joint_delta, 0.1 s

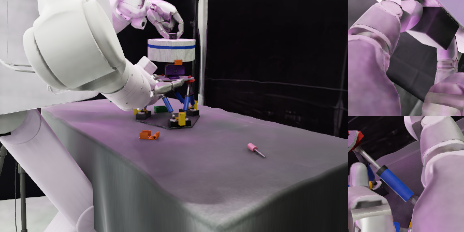R joints -13 -50 58 123 68 5 -2, 349 -129 164, 93 2 36, -8 -97 25, 51, tips -56 -67 199, -53 -127 198, -27 -78 95, -8 -80 90, 11 -87 79. L joints 49 -26 58 114 -97 50 -31, 422 -16 302, -8 -50 -86, 97 -23 4, 22, tips -49 80 192, -48 113 193, -30 81 94, -8 84 90, 10 90 79. Camera -225 -891 267, 58 78 -22, 80 -60 0

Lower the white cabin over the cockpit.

R500500500500500500500503t500500500i500501500 L517462459499516455508478t500499500i500500500m500500500
